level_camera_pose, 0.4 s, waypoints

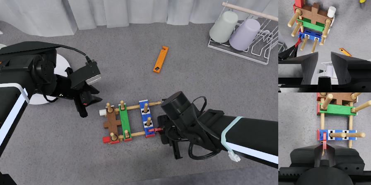R 69 659 144, -35 92 17, -18 -24 95, 7. L -122 586 229, 61 78 11, -40 19 90, 28. Camera 756, 1 92 38, 100 -1 0
R517665286465592517482476595007 L469646307561578511460519590028

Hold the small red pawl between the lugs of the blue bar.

R517666287467594500481493598000 L469646307562578511460519590029
